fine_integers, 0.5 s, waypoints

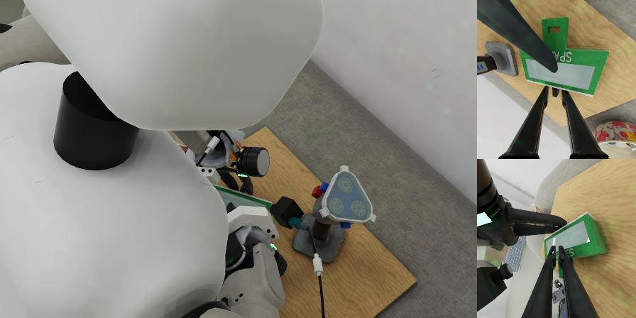R 208 81 53, 43 78 -46, 25 -59 -77, 0. L 246 108 42, 20 -32 -93, -49 79 -38, 17. Camera -46 -261 819, 34 44 -83, 79 -61 0
20756,8097,5344,-21052,-179,-6349,0,24609,10845,4157,-8135,28692,-5599,1727

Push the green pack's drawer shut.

20713,8032,8087,-21117,-185,-6326,0,24870,11106,7074,-8179,28729,-5591,1700
